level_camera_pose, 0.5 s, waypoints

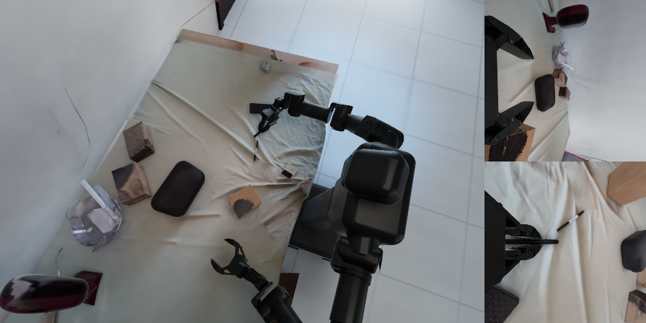R 122 1430 649, -41 82 -38, -68 0 74, 12. L -113 1146 -44, -78 31 54, 57 0 82, 92. Camera 1449, 0 96 29, 100 0 0
R531858412459582462432500574012 L472786239422531554557500582092

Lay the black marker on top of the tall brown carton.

R527827397460582460428500570000
